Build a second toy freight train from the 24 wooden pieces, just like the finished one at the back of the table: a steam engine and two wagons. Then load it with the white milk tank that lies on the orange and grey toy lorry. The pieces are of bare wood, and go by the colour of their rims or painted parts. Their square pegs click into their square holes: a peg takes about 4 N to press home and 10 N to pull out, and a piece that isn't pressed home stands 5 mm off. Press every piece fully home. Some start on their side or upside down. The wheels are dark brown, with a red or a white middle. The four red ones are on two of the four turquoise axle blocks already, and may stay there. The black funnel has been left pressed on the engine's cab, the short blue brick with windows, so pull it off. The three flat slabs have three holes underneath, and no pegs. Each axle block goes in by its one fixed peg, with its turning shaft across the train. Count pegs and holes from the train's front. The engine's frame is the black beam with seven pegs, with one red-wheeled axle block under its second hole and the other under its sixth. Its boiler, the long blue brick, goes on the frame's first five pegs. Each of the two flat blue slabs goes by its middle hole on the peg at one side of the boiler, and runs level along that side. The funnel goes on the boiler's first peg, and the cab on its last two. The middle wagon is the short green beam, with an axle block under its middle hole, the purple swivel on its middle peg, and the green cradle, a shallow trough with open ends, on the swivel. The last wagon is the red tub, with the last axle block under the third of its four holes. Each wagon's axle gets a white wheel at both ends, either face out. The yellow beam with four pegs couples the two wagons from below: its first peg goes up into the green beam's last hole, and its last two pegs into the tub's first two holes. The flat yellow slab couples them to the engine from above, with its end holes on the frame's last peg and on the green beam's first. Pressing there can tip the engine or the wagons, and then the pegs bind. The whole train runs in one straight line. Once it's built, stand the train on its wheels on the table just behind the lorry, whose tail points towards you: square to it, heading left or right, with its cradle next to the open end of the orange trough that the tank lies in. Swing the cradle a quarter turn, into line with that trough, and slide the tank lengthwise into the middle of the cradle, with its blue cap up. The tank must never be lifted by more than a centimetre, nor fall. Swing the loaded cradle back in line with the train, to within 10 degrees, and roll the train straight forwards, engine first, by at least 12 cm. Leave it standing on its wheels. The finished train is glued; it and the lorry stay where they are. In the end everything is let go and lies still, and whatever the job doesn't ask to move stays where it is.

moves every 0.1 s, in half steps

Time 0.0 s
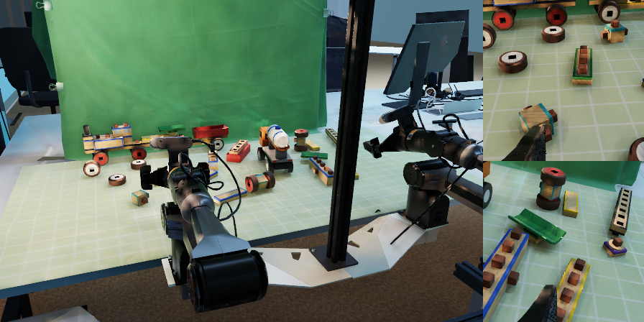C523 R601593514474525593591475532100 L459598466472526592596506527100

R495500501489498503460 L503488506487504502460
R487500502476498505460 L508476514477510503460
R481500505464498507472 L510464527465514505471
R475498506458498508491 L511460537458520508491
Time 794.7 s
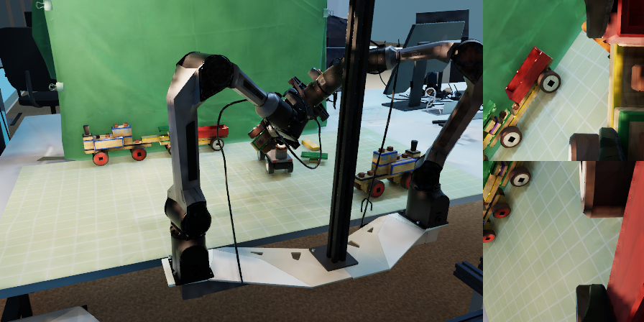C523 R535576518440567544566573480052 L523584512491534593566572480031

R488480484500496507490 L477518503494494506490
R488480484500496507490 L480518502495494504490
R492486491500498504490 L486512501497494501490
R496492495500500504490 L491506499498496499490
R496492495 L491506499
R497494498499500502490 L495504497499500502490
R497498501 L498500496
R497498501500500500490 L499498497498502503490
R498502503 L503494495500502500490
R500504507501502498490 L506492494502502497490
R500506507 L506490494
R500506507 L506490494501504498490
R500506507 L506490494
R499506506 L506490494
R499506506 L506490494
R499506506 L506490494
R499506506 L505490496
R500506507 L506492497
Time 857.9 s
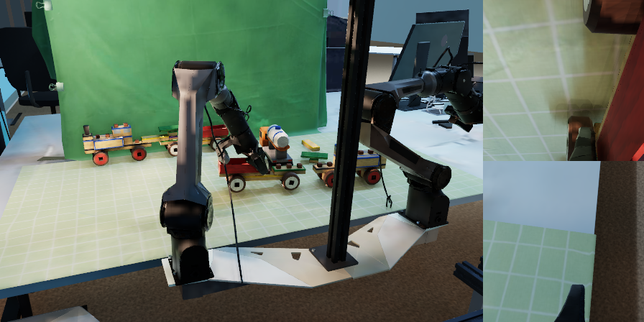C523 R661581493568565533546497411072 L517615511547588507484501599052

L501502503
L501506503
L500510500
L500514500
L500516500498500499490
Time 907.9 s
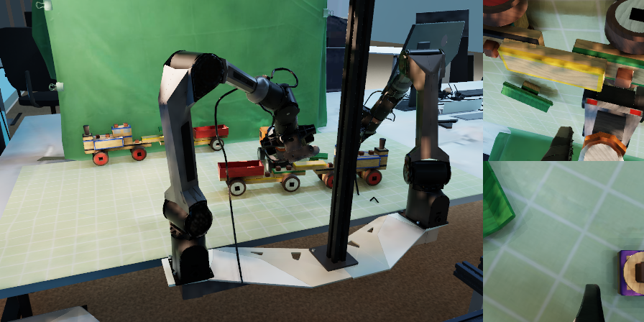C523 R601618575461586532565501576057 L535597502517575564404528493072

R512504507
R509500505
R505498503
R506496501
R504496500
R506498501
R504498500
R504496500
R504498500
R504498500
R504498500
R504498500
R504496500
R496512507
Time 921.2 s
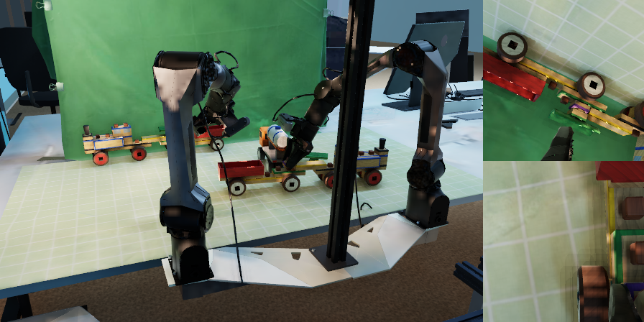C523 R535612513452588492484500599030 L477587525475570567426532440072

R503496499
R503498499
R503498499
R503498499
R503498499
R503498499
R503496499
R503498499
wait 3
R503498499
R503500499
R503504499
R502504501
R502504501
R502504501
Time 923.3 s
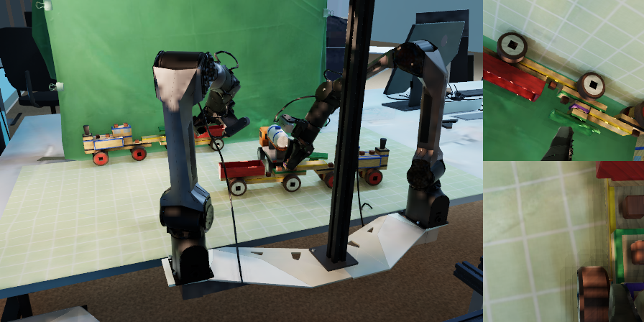C523 R536612513452587493485500599030 L477587525475570567426532440072

R503508499
R501506498
R501506498
R503506499
R503506499
R501506498
R501506498
R501506498
R503504499
R501506498
R501504498
R501504498
R501504498
R505514496498502496490
R508522493496500495490
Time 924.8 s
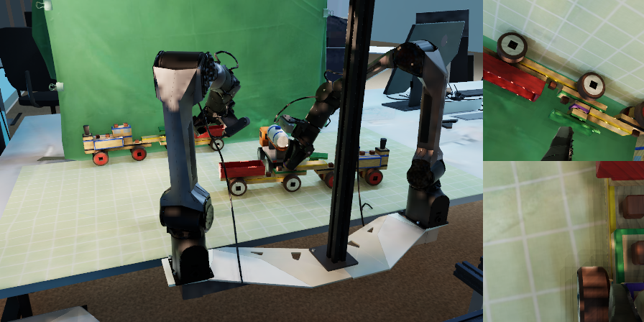C523 R536613513452587493485500599030 L477587525475570567426532440072

R511530493494500494490
R513536489493498492490
R514540487492496491490
R517542487491492488490
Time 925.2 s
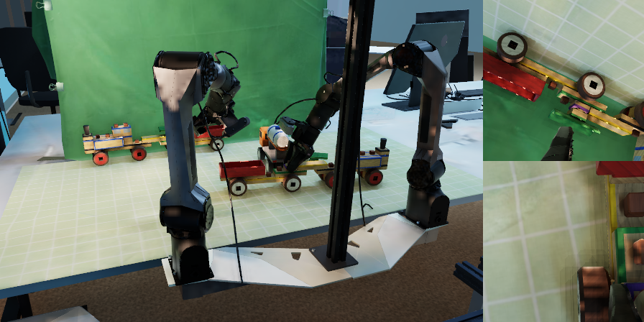C523 R536614513451587493485500599030 L477587525475570567426532440072

R517538487493492489490
R516536488493494489490
R517536487493498489490
R515536486493504489490
R515538486493504489490
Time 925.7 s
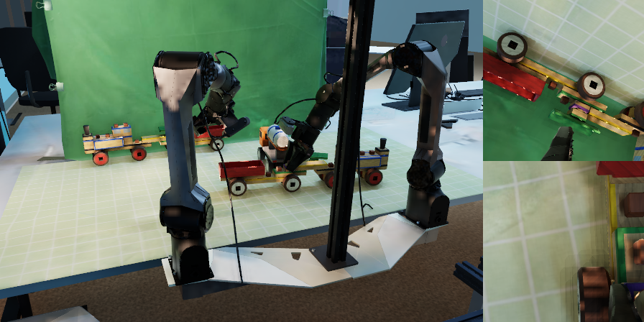C523 R535614513451587493486500599030 L477587525475570567426532440072

R517538487493502489490
R519536488493498489490
R520536489493496489490
R514526492495496493490
R507518495496496495490
R504510498499498497490
R500504500501502498490
R502500501501500498490
R504498500499496497490
R504496500
R501494498499498497490
R501494498
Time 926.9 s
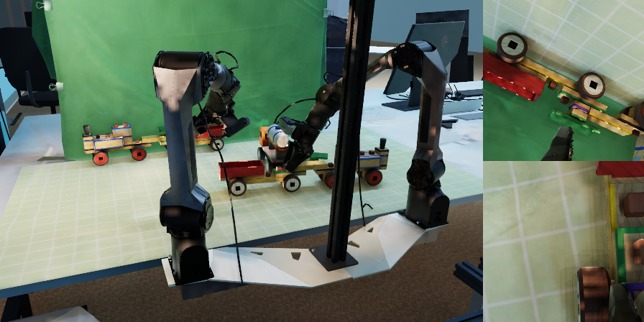C523 R535614513451587493486500599030 L477587525475570567426532440072

R501494498
R498496499
R498496499
R498494499
R500494500
R500496500
R500496500
R498494499
R498494499
R500496500
R500496500
R498494499
R498502499
R500508500
R500506500
R500506500
R499506497498498499522
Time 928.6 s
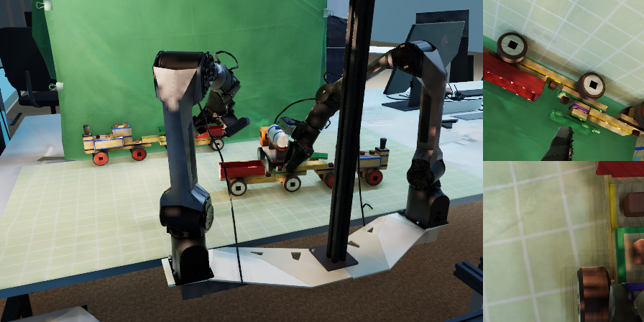C523 R536614513452587493486500599033 L477587525475570567426532440072

R499506497498498499522
R499506497498498499514
R499504497
hold
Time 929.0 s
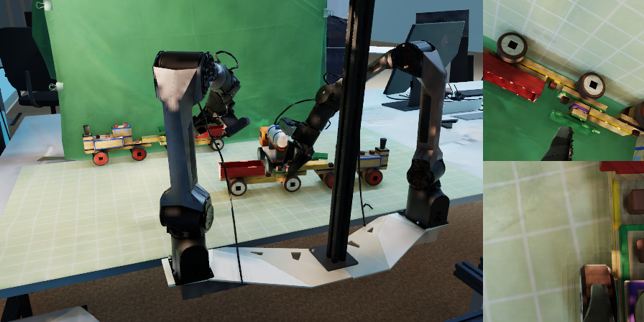C523 R536615513452587492485501599050 L477587525475570567426532440072

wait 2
R510482503
R522462506
R531448511500502500520
R535436516503502499520
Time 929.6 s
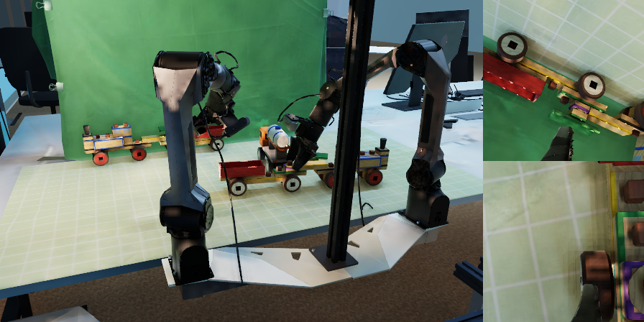C523 R539611513452587491486502599064 L477587525475570567426532440072

R545446533505508496511
R557458549504514493500
R556470551505514491500
R556476558505516491500
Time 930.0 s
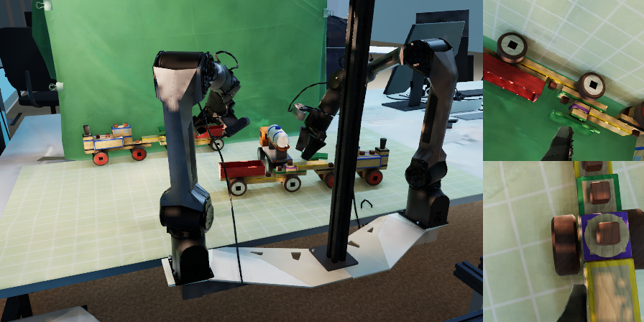C523 R547605520455589496492501600070 L477587525475570567426532440073

R556480563506518490500
R560482567504520489500
R553490575504520489500
R548500581503518488500
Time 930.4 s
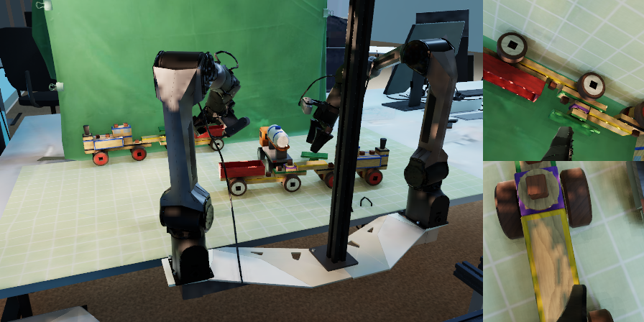C523 R556604531459591502503499600070 L477587525475570567426532440073

R542508582500518488500
R538516582500516488500
R535520583500514488500
R532522584499514490500
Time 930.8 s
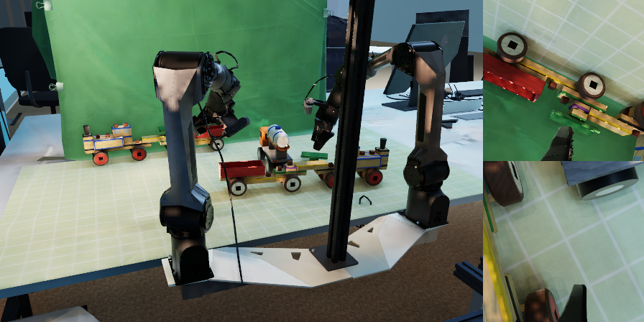C523 R561607544465593505512499599070 L477587525475570567426532440073

R535524583499514490500
R536524577499514490500
R533522566499512490500
R529518554498510492500
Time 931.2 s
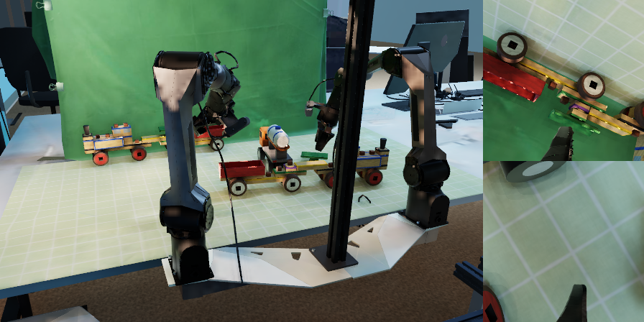C523 R566612555469595506518500598070 L477587525475570567426532440073

R526514543500508493500
R523512536501506494500
R521510531500506496500
R519506527500506496500
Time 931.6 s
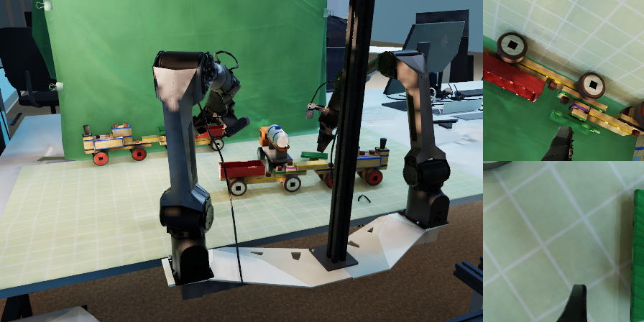C523 R569615560472596506522500598070 L477587525475570567426532440073

R515504525500504496500
R515502522
R514502520500504496500
R515504518
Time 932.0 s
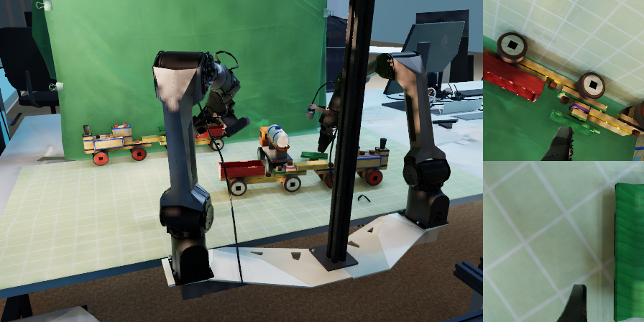C523 R570616563473596506523500597070 L477587525475570567426532440073

R513502517
R511500513
R508496509
R507494508
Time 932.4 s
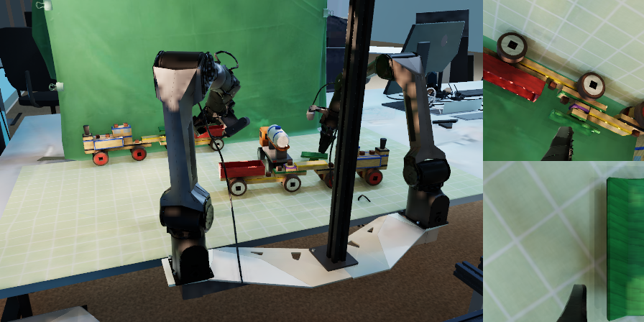C523 R571617564473596506524501597070 L477587525475570567426532440073

R507494508
R508494507
R506496506
R506496506
R506496506
R506496506
R506496506
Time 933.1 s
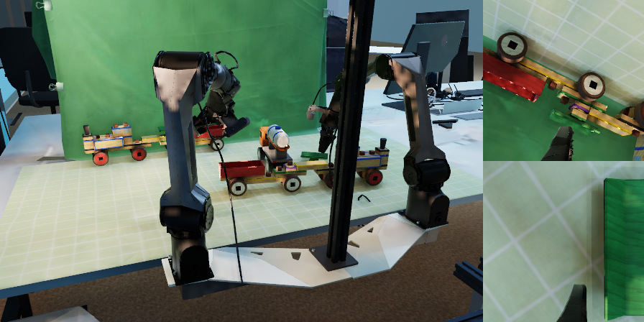C523 R571617564473596506524500597070 L477587525475570567426532440073

R504496505
R503496502
hold
hold
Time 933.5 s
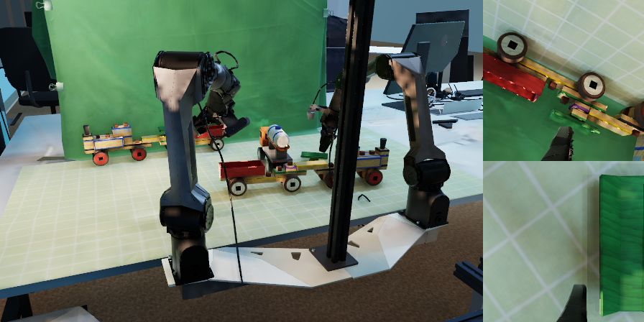C523 R572616565474596506524500597070 L477587525475570567426532440073

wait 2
R495516501
R490530501
R487538502
R487534499
R487530499
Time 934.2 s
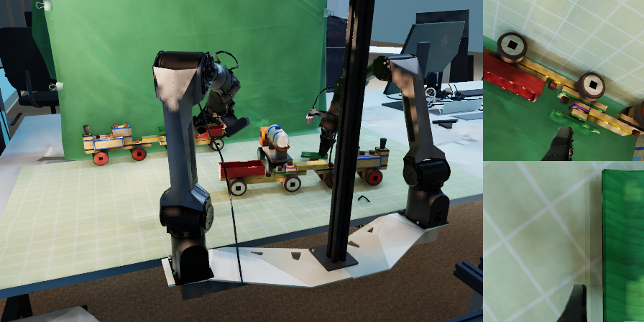C523 R571621565475597506525501597070 L477587525475570567426532440073

R487526499
R486526501
R487524499
R487522499
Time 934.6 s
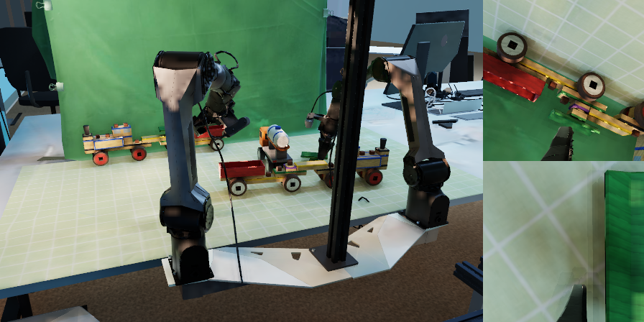C523 R571624565476597506525500597070 L477587525475570567426532440073

R487520499
R487522499
R488518497
R489514498
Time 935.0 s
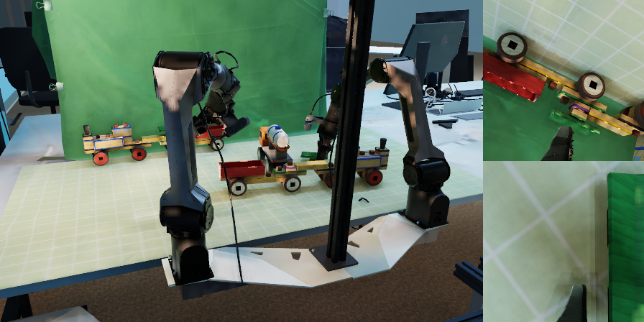C523 R570626566475597506525500597070 L477587525475570567426532440073

R490508497
R490506497
R490506497
R490506497
R492506498
R492506498
R492506498
R490506497
R490506497
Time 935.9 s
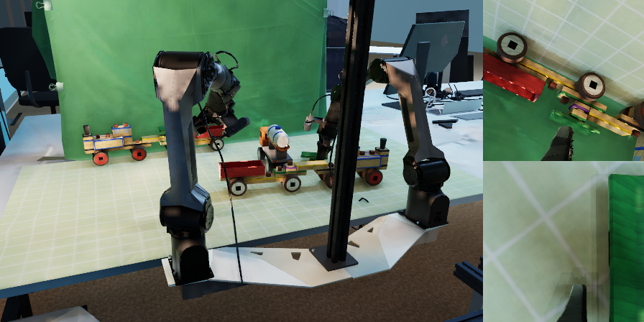C523 R570626565475597506525500597070 L477587525475570567426532440073

R492504498
R495504497
R495504497
R495504497
R494504499
R494504499
R496502500
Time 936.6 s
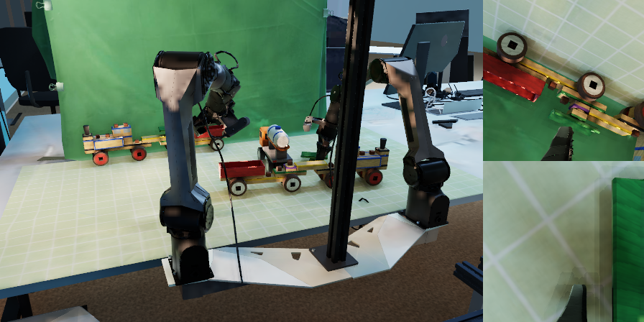C523 R569627565475597506525500597070 L477587525475570567426532440073

hold
hold
R497502498
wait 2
R498502499500500500462
R498502499500500500462
R498502499500500500475
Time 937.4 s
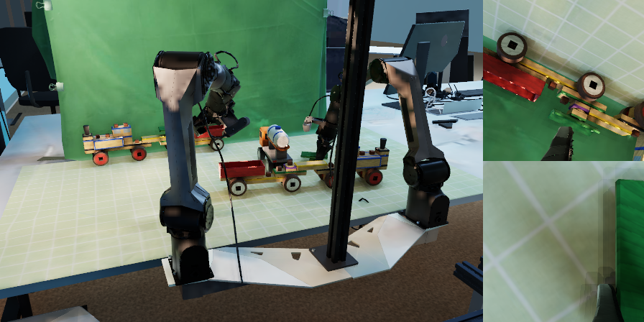C523 R569627565475597506525500597043 L477587525475570567426532440073

R498502499500500500490
R498502499500500500490
R500502500500500500490
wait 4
R499478497 L513496486506492490500
R499456497 L525494473509486480500
R494436478500496500490 L535486460514478471500
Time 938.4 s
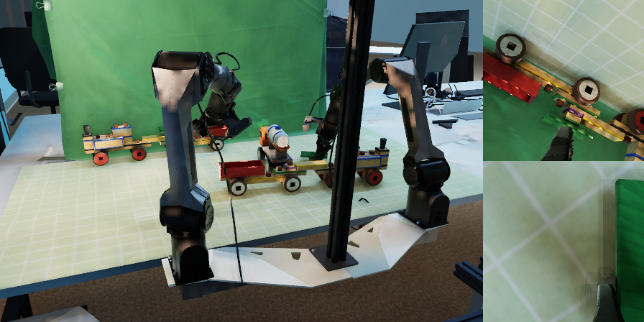C523 R569625565474596506525501597043 L479587523476570567432538437073

R489418463 L538478455519474467500
R487420444503492499490 L531478458520474470500
R487432427501490498490 L526482464519476472500
R490442418498490499490 L524484467517480475500
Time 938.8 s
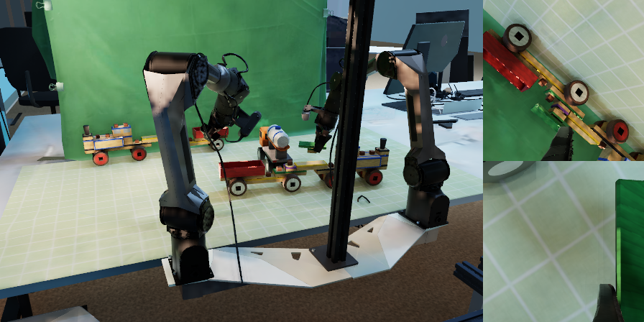C523 R565614557473596507520499598043 L484586516478568570449553432073

R497460442497494498490 L517486480513486482500
R494462443499492497490 L516486481513488482500
R491460437499490497490 L518488481512486479500
R489454424499490497490 L523490476514484476500
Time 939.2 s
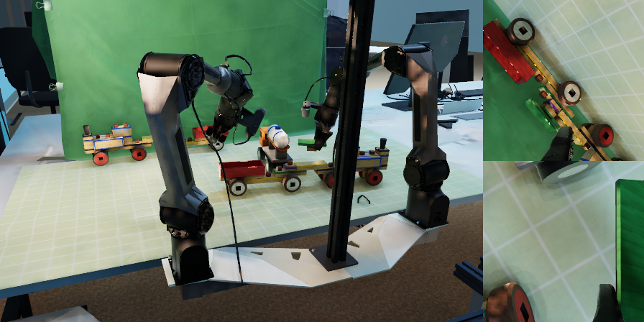C523 R563609547473596505515499599043 L486585512479566572461562432073

R494464443499492497490 L516490484510488483500
R489464443499490497490 L517490487511488481500
R485462438499488497490 L521492487512488479500
R481456426499486497490 L526492483514486476500
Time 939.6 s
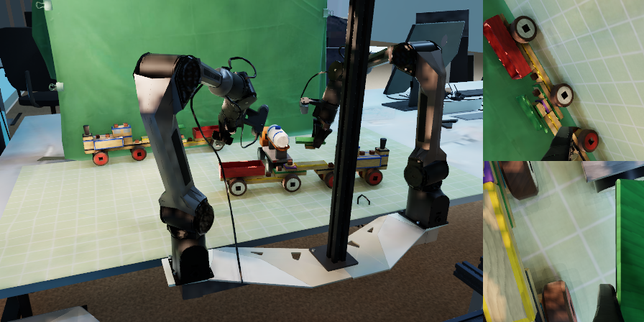C523 R559604538473596503509499600043 L490585509481565573474569432073

R487466444501490498490 L519492488511490481500
R487466444501488498490 L520492489511490481500
R485464438501486498490 L525494489510488478500
R480458428501484498490 L531496486513486473500
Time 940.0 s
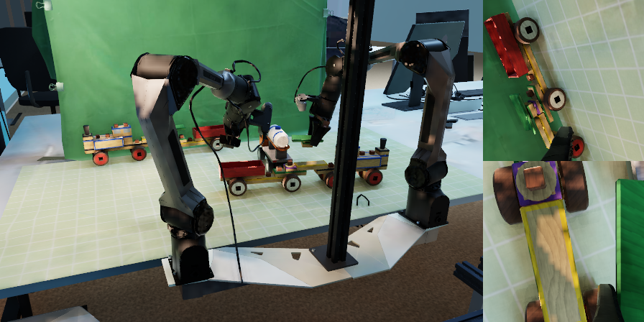C523 R555599528472596502501498600043 L493586507483564575487574434073

R488468445499488497490 L522494490511490481500
R474478453500488496490 L522496490510490478500
R460484454499484495490 L528496488511488477500
R448484451499482495490 L533498487512486472500
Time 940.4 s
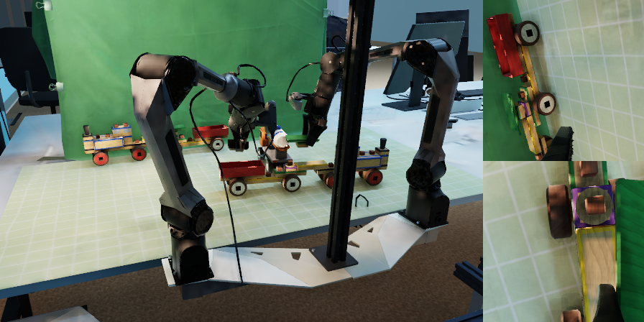C523 R549596519473596499492499600043 L497587505485563577501577437073

R448500463499484495490 L540498484514484464500
R451520474500488493490 L545500482514482460500
R468532488500494493490 L549502480516482456500
R482534499 L550500478516482453500
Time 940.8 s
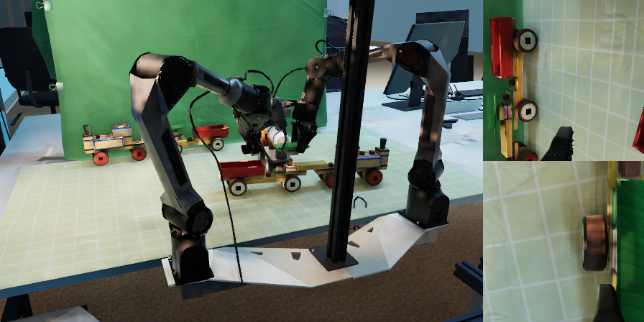C523 R541600513477597494484502599043 L504588502491560580524579443073

R492526509 L550502478514482452500
R499520509 L551502476512484451500
R502512508 L554504476512484451500
R503504506 L556506475510484450500
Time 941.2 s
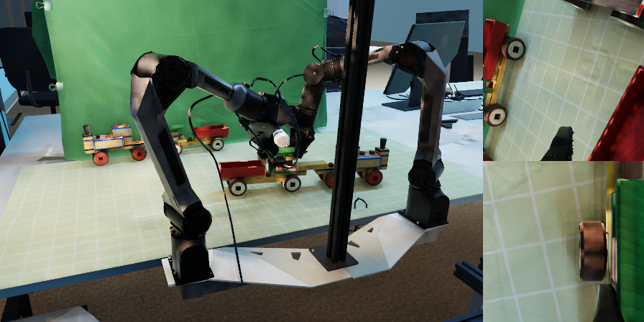C523 R540604513477597495485502599043 L511589498498557582546573451073

R503500506 L562510476509486452500
R503498506 L569514478508486451500
R503498506 L576518477505488452500
R503498506 L580522477503488451500
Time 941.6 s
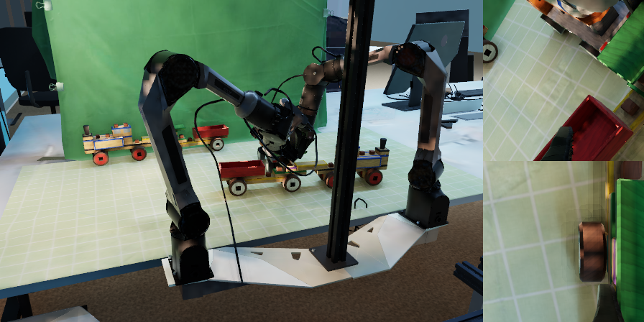C523 R540604514477597495485501599043 L524593493506554584570557458073

R504498505 L561516482502492464500
R503498506 L558514483503494467500
R504498505 L556510484504494470500
R504498505 L556510484503494471500
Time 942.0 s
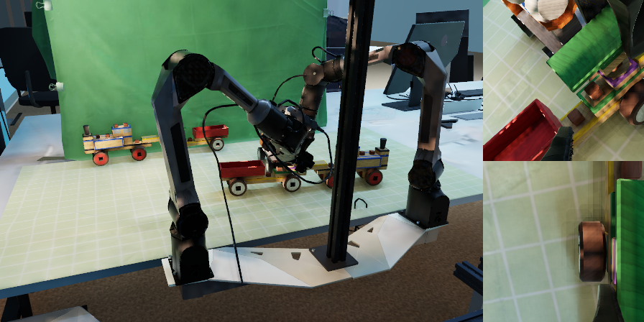C523 R540604514477597495485501599043 L532598490512553584581544461073

R502498504 L551506488502496476500
R502496504 L544502488503498479500
R502496504 L538498490504498481500
R502498504 L532496493503498483500
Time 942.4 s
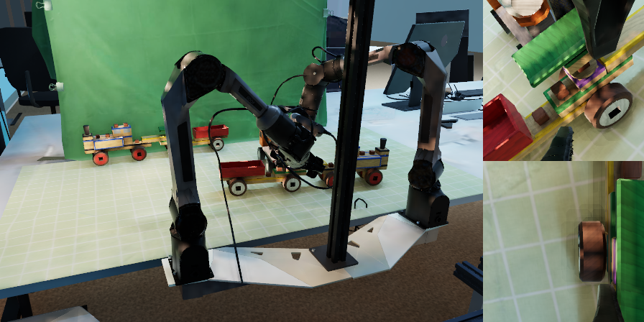C523 R540604514477597495485501599043 L538600487515552584586535463073

R502498504 L528494496504500486500
R504496505 L526494495503500488500
R504498505 L526494495502500489500
R502498504 L526494495502500489500
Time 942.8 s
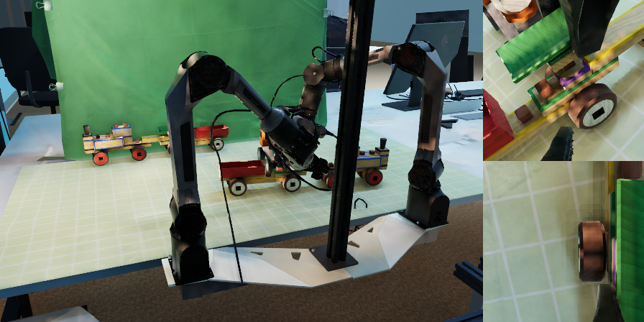C523 R540604514477597495485501599043 L540602486517552584588530464073

R502496504 L524494495503500490500
R502496504 L518492497504500493500
R502498504 L514490499505502496500
R502498504 L511486502
